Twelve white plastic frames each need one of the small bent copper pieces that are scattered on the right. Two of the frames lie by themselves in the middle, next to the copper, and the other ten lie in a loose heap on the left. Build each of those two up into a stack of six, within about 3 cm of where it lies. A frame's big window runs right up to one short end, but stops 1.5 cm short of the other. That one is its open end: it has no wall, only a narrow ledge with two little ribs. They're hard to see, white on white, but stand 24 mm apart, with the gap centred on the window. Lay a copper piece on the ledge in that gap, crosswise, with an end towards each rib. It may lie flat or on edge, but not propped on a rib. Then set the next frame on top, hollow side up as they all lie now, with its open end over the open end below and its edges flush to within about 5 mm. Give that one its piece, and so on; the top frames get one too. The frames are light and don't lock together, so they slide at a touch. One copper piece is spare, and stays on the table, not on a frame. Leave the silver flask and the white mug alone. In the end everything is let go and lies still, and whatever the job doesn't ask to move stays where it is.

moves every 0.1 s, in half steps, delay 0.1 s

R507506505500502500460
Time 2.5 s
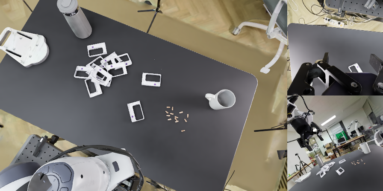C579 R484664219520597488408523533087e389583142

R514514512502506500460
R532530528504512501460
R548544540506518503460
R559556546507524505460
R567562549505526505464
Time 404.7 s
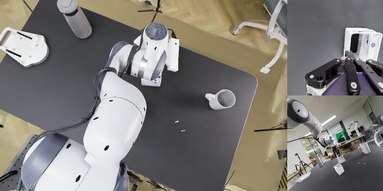C579 R512723327499600500491500400003e468605228

R501496496
R503502495
R503510495
R504510497
R506514497
R506514499
R504516501
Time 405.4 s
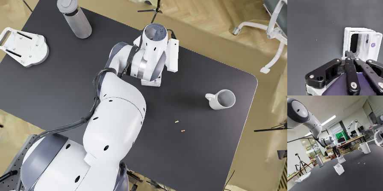C579 R512724326500600500491500400003e468605228

R504516501
R505516503
R505518503
R505518505
R505518505
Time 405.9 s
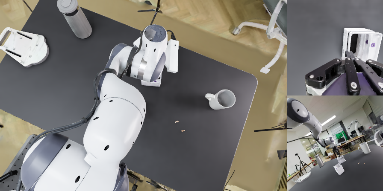C579 R512725326500600500491500400003e468605228

R505516505
R505516507
R505514507
R505514507
R503514508
R503510508
R503506510
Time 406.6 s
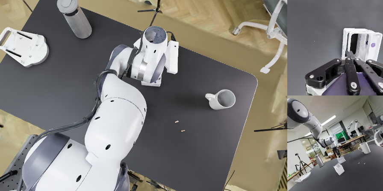C579 R512726325500600500491500400003e469606228

R503500508
R503498508
R503498504
hold
hold
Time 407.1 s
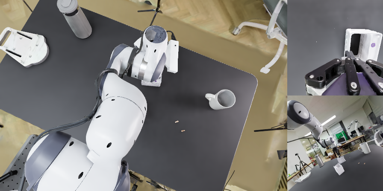C579 R512727327500600500490500400003e469607229

R499500496
R497498496
R497498496
R497498496
R497498496
R497498496
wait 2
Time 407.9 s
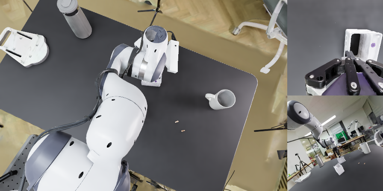C579 R512727327500600500490500400003e469607229

R500498498500502500524
R500498500500502500524
R500498500500502500522
R500498500500500500513
hold
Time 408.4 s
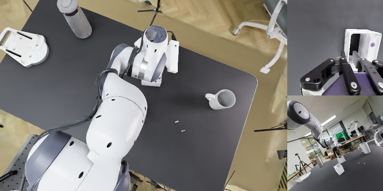C579 R512727327500600500490500400024e469607229

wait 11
R498490498
R498482498
R501468494500512500493
R503456490500522500493
R507458477500536502500
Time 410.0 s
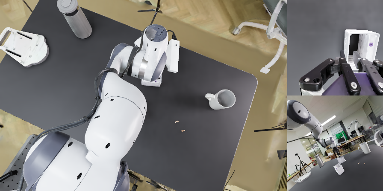C579 R513725326501600499488500401022e468606229

R511466462502546502500
R517478449502552502500
R520490437501556504500
R519496435503558504500
R520500437502558502500
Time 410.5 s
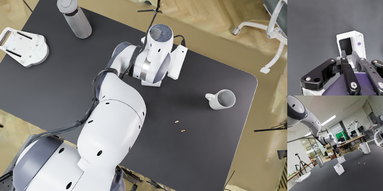C579 R517719320500600498458499409019e467601226

R518502439504558501500
R516502441504558499500
R516500441506558499500
R518500441506558499500
R518500441506558499500
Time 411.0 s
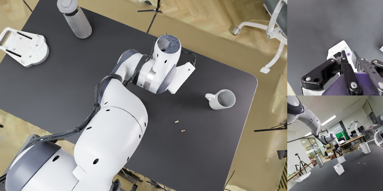C579 R522719310500600498429499430019e466597223

R520500441504558499500
R518500441504558499500
R518500443506558499500
R518500443506560499500
R518500441506560499500
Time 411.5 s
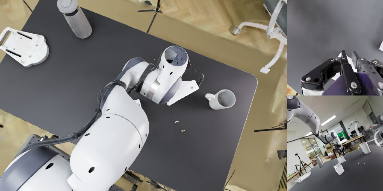C579 R526719302500600498410499456019e464594220

R518500441506558499500
R518500441506558499500
R518502443504558499500
R518502443504558499500
R520502443504558499500
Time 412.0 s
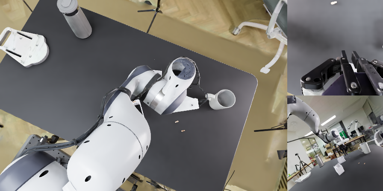C579 R531719292500600498401500490019e463592217

R520502443506558499500
R520502443506558499500
R518502443506558499500
R518506443504560499500
R518510443504560499500
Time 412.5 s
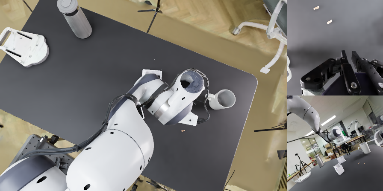C579 R536719281499600498404500529019e463590215

R519516445504558497500
R517522447504558497500
R516530451504558497500
R512536456504558497500
R511544462504558497500
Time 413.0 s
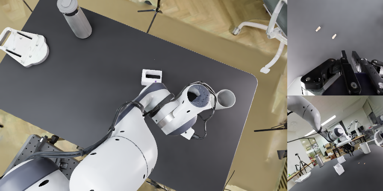C579 R540722272499600499420500560019e463590214

R511552466504558497500
R512560472504558499500
R513566474502558500500
R513566478502556498500
R511562480502550498500
